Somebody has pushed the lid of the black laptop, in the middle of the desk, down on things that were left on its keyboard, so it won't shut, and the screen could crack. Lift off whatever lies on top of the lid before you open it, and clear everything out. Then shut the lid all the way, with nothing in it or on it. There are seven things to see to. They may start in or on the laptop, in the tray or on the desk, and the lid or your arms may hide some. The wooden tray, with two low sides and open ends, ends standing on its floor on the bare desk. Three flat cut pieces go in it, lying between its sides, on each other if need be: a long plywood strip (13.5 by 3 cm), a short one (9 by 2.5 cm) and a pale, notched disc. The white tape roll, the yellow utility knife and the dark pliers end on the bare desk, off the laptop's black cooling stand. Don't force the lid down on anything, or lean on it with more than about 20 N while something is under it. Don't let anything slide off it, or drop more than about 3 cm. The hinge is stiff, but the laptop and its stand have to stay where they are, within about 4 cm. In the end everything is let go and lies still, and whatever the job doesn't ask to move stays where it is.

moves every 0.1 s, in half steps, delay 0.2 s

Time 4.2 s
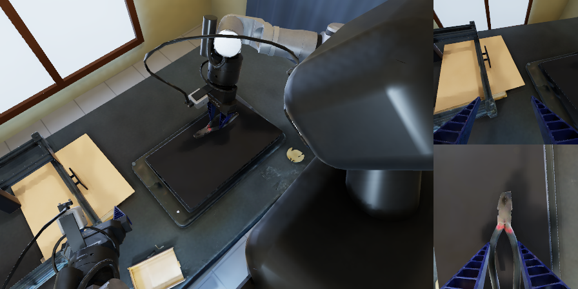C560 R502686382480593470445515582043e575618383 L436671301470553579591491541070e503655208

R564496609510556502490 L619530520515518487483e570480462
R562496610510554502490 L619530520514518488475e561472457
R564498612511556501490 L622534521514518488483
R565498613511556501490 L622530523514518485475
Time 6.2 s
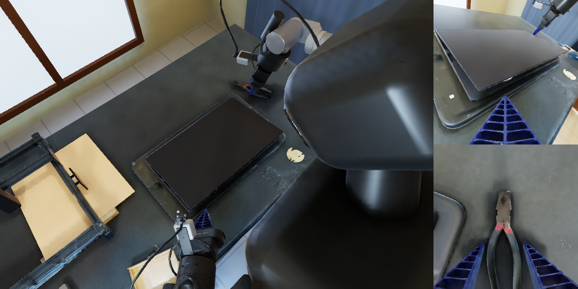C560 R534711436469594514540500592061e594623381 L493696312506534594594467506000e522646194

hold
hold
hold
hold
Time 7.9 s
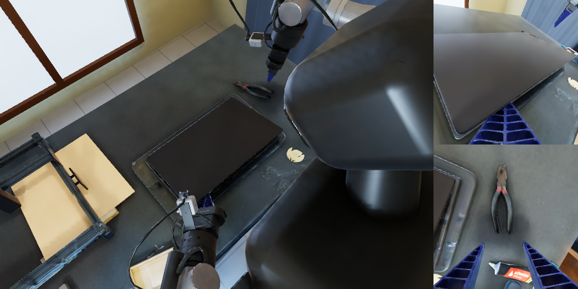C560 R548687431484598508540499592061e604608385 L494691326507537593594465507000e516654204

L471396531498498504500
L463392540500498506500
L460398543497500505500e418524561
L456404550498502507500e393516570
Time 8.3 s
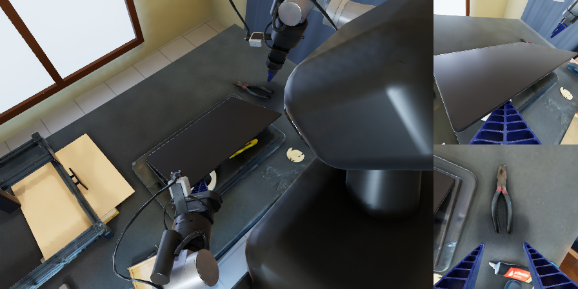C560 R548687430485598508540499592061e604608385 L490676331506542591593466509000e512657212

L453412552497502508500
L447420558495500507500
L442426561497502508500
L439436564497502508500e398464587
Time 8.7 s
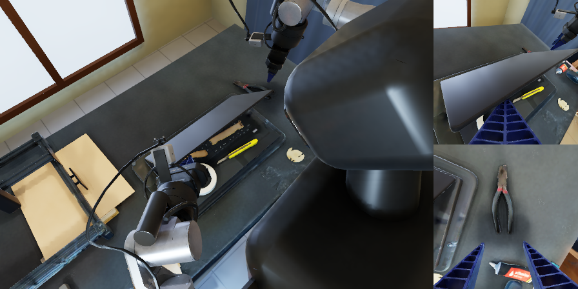C560 R548687430484598508540499592061e604608385 L480658342507547588595469510000e490657230

L436444567494502508500e404452582
L433456569494502508500
L429462571495500507500
L429474571497500505500
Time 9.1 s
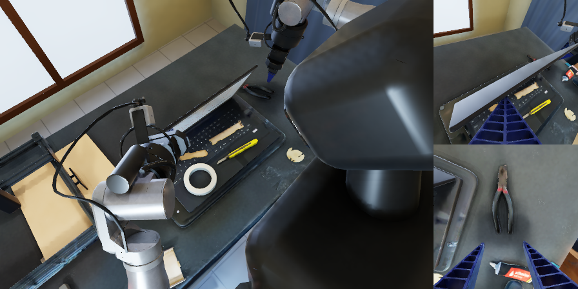C560 R548687430484598507540499592061e604608385 L467649356506552585596474509000e474650247

L429482571
L433494567
L437502561
L450508549
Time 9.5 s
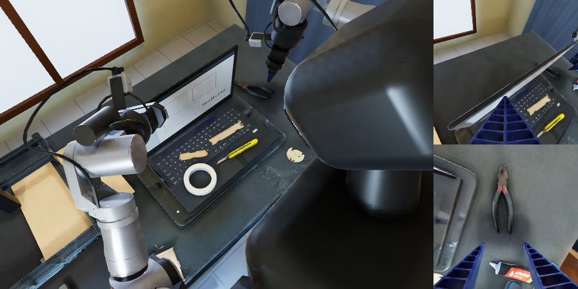C560 R548687430484598507540499592061e604608385 L454647370506553585597476508000e467642259

L459512538
L477508520
L491504505e493492501
Le493494495
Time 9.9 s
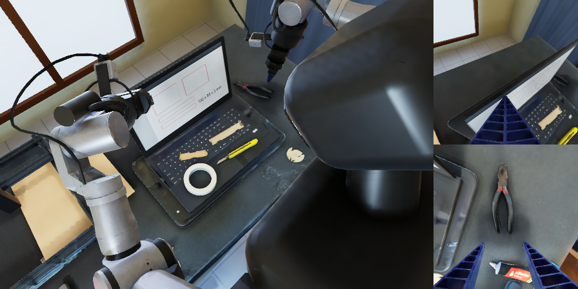C560 R548687430484598507540499592061e604608385 L448648376506553585597476509000e466638264

hold
hold
hold
hold
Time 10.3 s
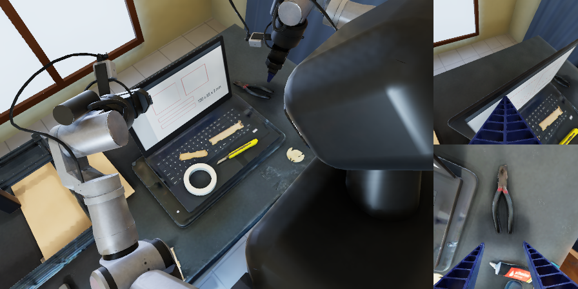C560 R548687430484598507540499592061e604608385 L448648377506553585597475509000e465638263

hold
L512502484
L529506466
L552520441496504501514
L564530428493506504506
L563546423487508509507
L559560424482512510500
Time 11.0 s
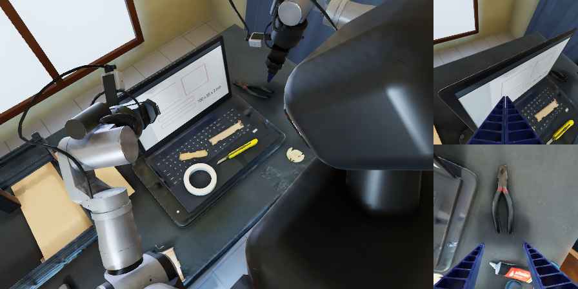C560 R548687430484598507540499592061e604608385 L458653364505556583597478509007e467643254

L553574427475514511515
L546582428472516514512
L544582429472518514517
L543584428471518515512
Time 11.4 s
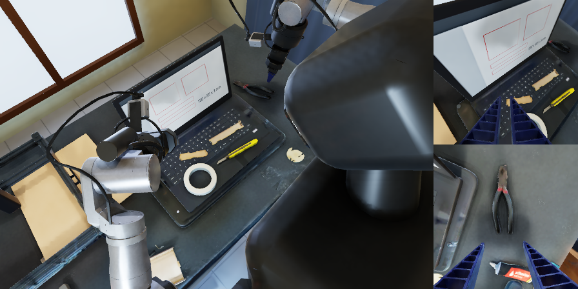C560 R548687430484598507540499592061e604608385 L467668349507570571599488502024e469647245

L546582428471518515517
L546582428471516512512
L538566443477514510512
L530548458483512507507
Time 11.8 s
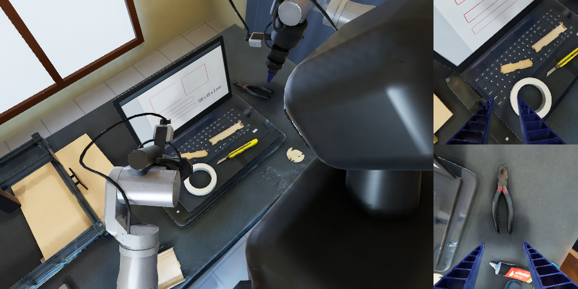C560 R548687430484598507540499592061e604608385 L474683336506583556600497494043e470648240

L516524478493506504500
L508508491
L503500497
L503500497
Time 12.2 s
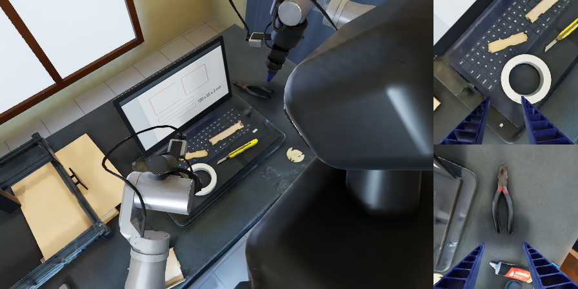C560 R548687430484598507540499592061e604608385 L477689331505586550599500489049e471649238

L503500497
L504500499
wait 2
L502516509
L502530517
L500544524499500498494
L500552530499500498494
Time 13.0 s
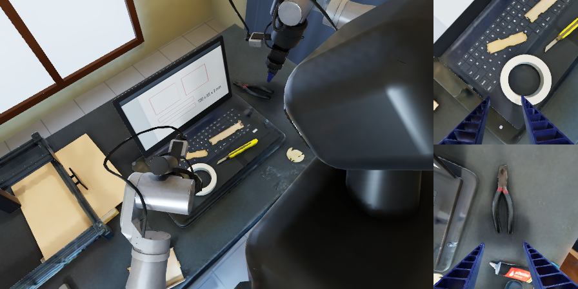C560 R548687430484598507540499592061e604608385 L478692333506586550599500489049e472650239

L498544525
L500530516
L499516508
L500508506
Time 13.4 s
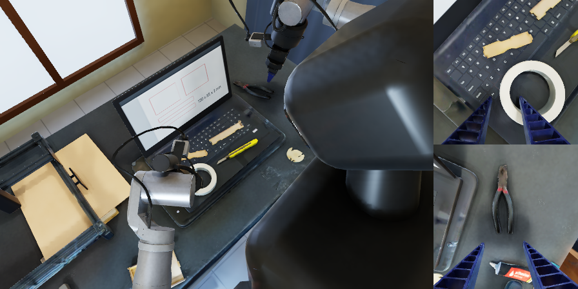C560 R548687430484598507540499592061e604608385 L478701337506587550599499489044e474651241

L498504504500500503460
L500500503500500503460
L501500502500500500471
L500500500500498500482
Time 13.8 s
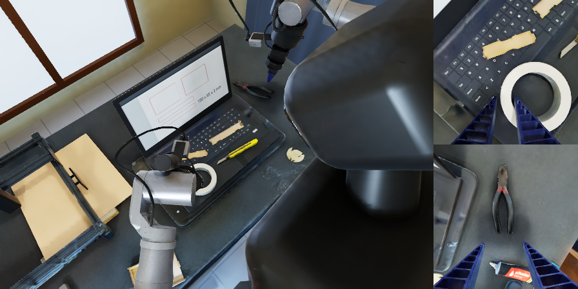C560 R548687430484598507540499592061e604608385 L478702338506587549599500488018e474651242

L500500500500498500483
L500500500500500500483
hold
hold
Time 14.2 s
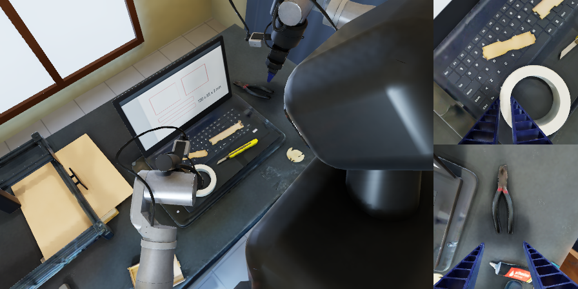C560 R547687429484598507539500592061e606608384 L478701338506587549599500489017e473651241

R492500473500488503500 L497474497
R481502445498476504500 L495448494
R470502412498460507496 L464442471503492500490
R459500390501450510500 L439452439501486502490
R458500380501448510494 L420476418498482501490
R460502378499448508495 L419490414500482500490
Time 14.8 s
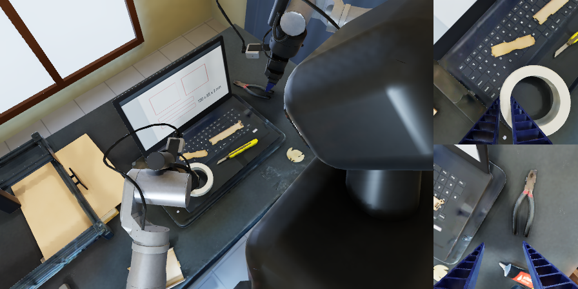C560 R540687410477597501510502599057e610608383 L469691329502587549600500496017e471648234

R461502380499448508494 L414500408501480502490
R459502381501448510500 L415498410501480502490
R458504380501448510495 L417502408500482500490
R458504380501446510500e480542496 L415504412500482500490
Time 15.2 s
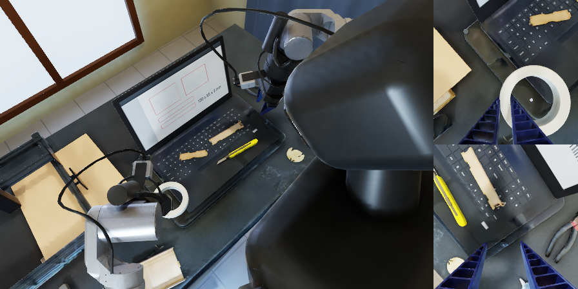C560 R533688388473596492477502597051e611610382 L454691312496587549600500508017e470645220

R466502404499456508500e478540496 L426530422500482500490
R473500427500468506500 L436550434500486500490
R487500467503484503500 L467574460499492498490
R495500491 L487584485e532528503
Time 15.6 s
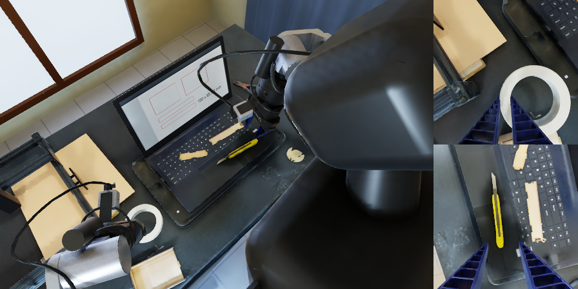C560 R526688367472594482448501585048e608615381 L439696297491587549598500518017e473642208

R501500504 L506566498e526526509
R501500504 L502540499
R500500506 L497516500500500500527
R500500506 L500506500500500500527
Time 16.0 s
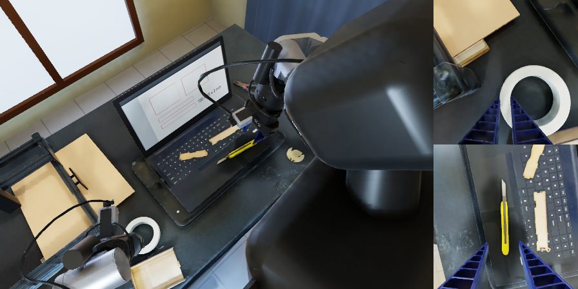C560 R525688366471594481446500584048e607616381 L437709295490587549598500520017e478645207

L501500502501500502521
hold
hold
hold
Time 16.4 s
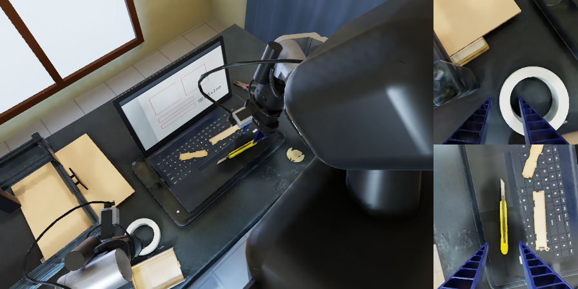C560 R525688366471594482446500584048e607617381 L438710295490587549598500520043e478645207

hold
R495518497500500500495 L502476499
R491538492500500500495 L503450497500504500500
R487556485497500500493 L520440477493526504500
R485564486499500498495 L538440461487546506500
R489552488 L550462451485556508500
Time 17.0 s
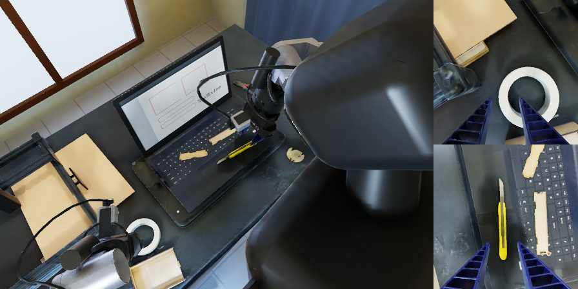C560 R523694365470594482445498584042e606620380 L440702293493588548599501512043e476641204

R494536490 L553484445484560509500
R495520494 L558496441483560507500
R498510494 L559494443483560507500
R499504498497502500460 L559494443483562507495
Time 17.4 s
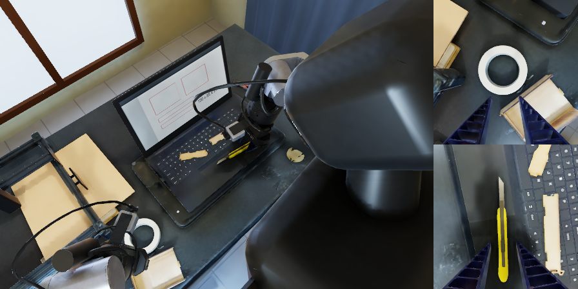C560 R521702364471594482445499584040e603625378 L452696280508593535592506462043e470631198

R500502500497502500460 L559494443484562506495
R502502496499500498475 L559494440484560506495
R502502496499500498486 L559494440483562507500
R502502496499500498486 L551496449484554506500
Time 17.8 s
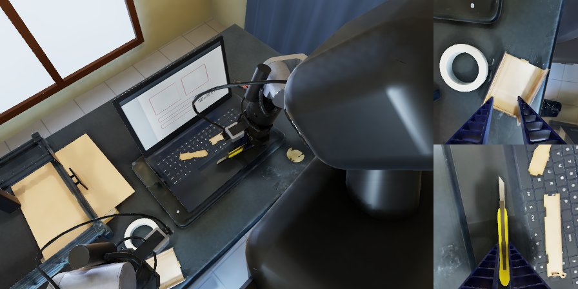C560 R521703364471594482446499584014e603626378 L464695268515597518566504425037e467622194

R502502496497500500486 L542496460488544505500e475452498
R502500496 L523496477494524502500e480462499
R502500496 L509498492497508500500
hold
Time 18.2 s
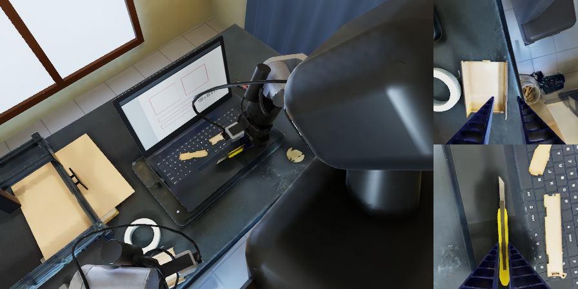C560 R521703364471594482446500584014e603626378 L471694262516598508545500410037e465617193

hold
hold
R502478496
R505454493500498500490
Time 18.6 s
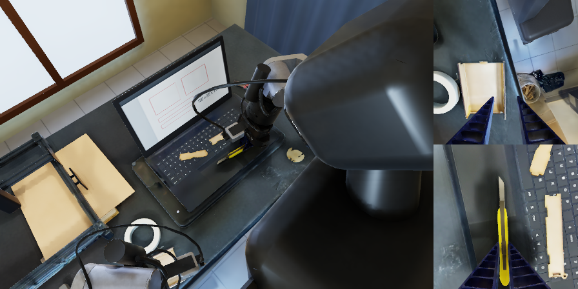C560 R521703364471594481446500584014e603625378 L471694262516598507544500410037e464616194

R520448469504482502490
R542456439503468503490
R559482416500460500490
R562500413501458502490
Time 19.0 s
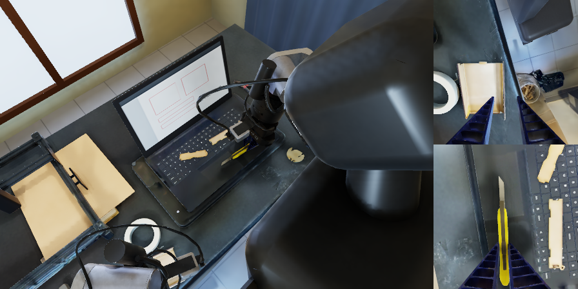C560 R526694356474594478436500577014e606622379 L471694262516598507544499410037e464616194

R556528424501462502490
R547546438501468502490
R525564465500482500490
R505574488
